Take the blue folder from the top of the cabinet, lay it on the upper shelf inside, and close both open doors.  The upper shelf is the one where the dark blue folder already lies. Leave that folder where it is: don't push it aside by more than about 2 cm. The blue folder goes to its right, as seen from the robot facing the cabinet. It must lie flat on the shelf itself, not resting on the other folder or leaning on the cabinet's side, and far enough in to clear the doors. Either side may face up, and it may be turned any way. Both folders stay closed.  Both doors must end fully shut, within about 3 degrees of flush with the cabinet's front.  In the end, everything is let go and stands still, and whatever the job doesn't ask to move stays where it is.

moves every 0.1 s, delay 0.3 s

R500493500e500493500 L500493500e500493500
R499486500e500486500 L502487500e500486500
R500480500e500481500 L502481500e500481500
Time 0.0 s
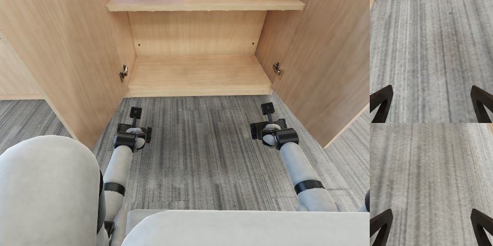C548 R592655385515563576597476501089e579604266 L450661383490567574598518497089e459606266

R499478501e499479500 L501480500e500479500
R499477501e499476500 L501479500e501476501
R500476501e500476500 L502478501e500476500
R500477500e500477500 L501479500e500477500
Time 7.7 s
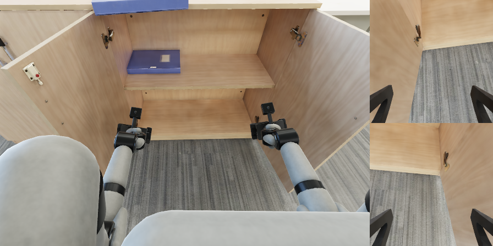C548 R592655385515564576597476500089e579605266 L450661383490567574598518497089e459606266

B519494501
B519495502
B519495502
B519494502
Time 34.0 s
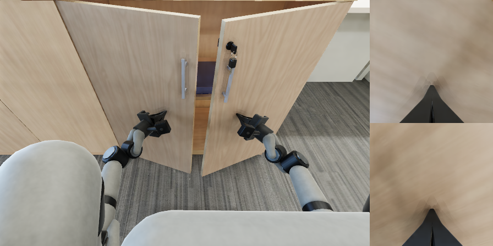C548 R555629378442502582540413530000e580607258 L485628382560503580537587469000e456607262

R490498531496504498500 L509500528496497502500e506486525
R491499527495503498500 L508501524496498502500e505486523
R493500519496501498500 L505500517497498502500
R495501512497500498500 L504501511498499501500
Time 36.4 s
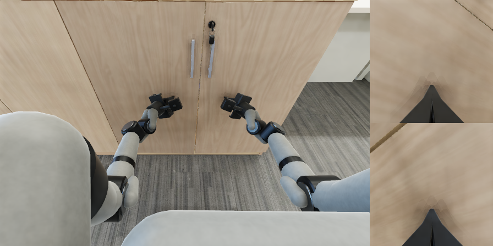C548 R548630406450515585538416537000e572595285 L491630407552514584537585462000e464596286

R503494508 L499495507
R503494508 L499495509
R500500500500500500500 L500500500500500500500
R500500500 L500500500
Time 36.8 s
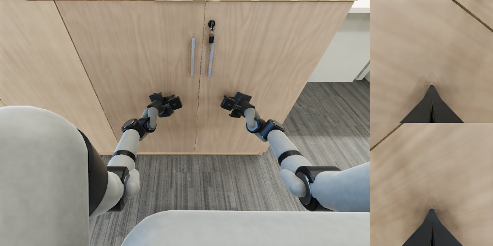C548 R548631408450515585538415537000e572592288 L492630408553514584537585462000e465593289

R502500500 L497500500
R502499500 L497499500
R502499492 L497499493
R502499485 L498498486
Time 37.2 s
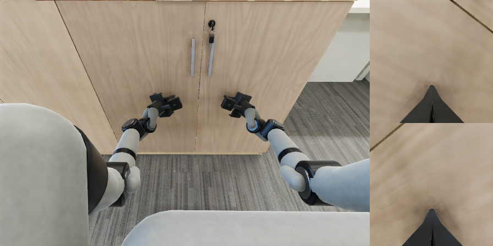C548 R548631408449514585538415537000e572591290 L492630408553513584537585463000e465592290

R502501469 L496502470
R507507457 L494507458
R506509455 L496509456
R504510461 L497510461
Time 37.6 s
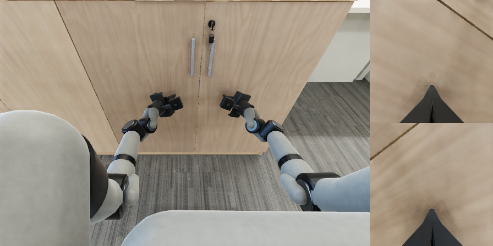C548 R546628407449513585538415536000e572595286 L493628407554512584537585464000e464596286

R503505478 L498504479
R501501491 L498500493
R501498499 L498498500
R501496500 L498497501
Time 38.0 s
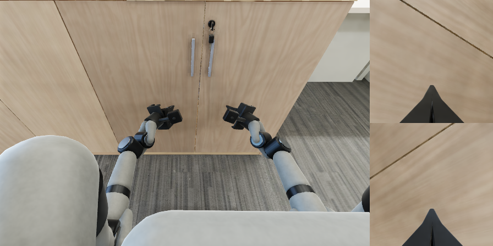C548 R547631391449514585538415537000e575606266 L492630391553513584537585463000e461607267

R501497500 L498497501
R502497500 L498497501
R501498500 L499497501
R501498500 L499497500
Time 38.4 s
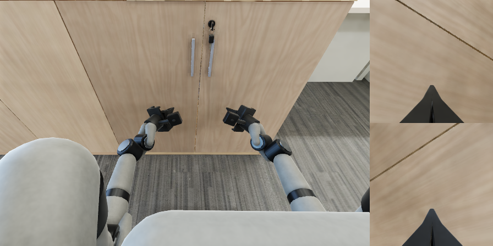C548 R547631389449515585538416537000e575607264 L491631390553514584537585463000e461607265

R501498500 L500498500
hold
hold
hold
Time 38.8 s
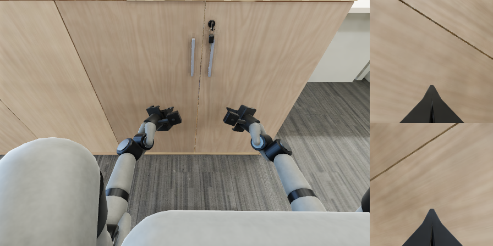C548 R548631389449514585538415537000e576607264 L491630390553514584537585463000e461607265

hold
hold
hold
hold
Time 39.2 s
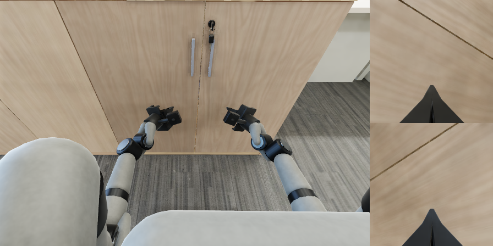C548 R548631389449514585538415537000e576607264 L491630390553513584537585463000e461607265

hold
hold
hold
hold
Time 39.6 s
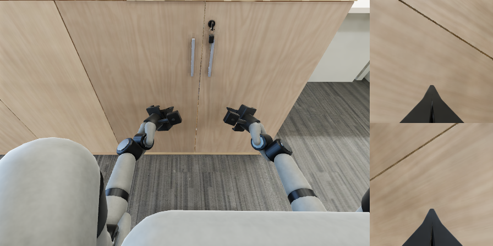C548 R548631389449514585538415537000e576607264 L491630390553513584537585463000e461607265

hold
hold
hold
hold
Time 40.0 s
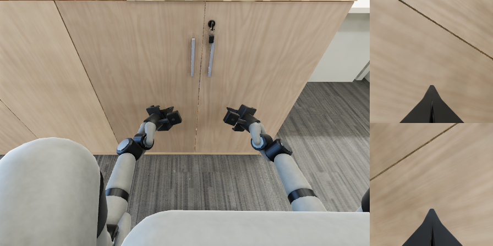C548 R548631389449514585538415537000e576607264 L491630390553513584537585463000e461607265

done
